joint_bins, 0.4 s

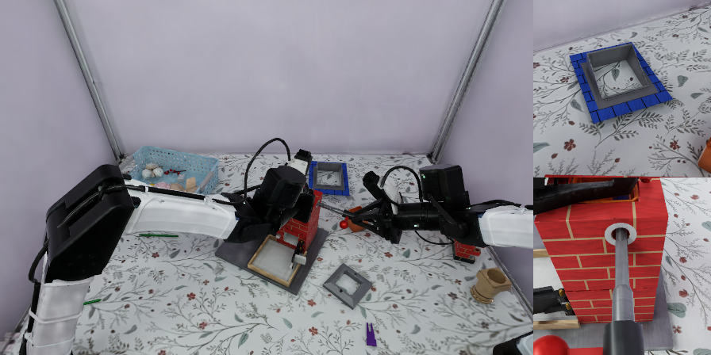R joints 19 80 38 6 -38 -22, 307 -184 149, 41 78 -47, 88 -48 -3, 18. L joints -59 120 83 12 -28 -13, 372 -59 174, 82 -44 -35, -47 -88 -1, 36. Camera -184 17 678, 77 1 -64, 1 -100 -1

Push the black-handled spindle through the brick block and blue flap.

131 133 132 130 131 130 13 128 128 128 128 128 128 64
